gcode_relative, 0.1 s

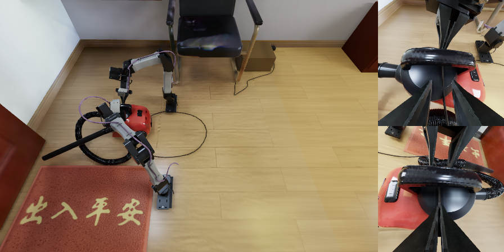R 287 -169 228, 15 71 -69, 96 7 28, 3. L 282 -72 238, 6 -79 -61, -100 -9 2, 35. Camera -146 661 1146, 0 -57 -82, -100 0 0

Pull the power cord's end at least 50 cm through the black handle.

T1 G91 G1 X0.4 Y-6.5 Z0.5 A-0.4 B-0.7 C-0.3 S0.0
T2 G91 G1 X-2.1 Y11.9 Z13.3 A0.0 B0.0 C0.0 S45.3
